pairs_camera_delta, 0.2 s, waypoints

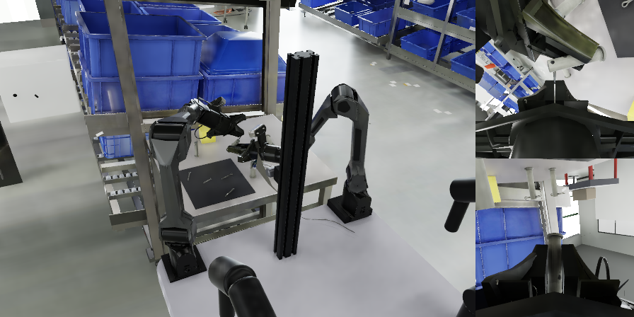R -15 -38 1391, -87 -15 46, -48 39 -79, 13. L 4 -91 1402, 64 26 72, -76 35 55, 1. Camera 870, 0 -83 -56

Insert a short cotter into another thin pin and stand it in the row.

R: position x=+1 y=-2 z=+3 rotation rx=+0.0 ry=+0.6 rz=+0.4 grip=-13 | L: grip=-1
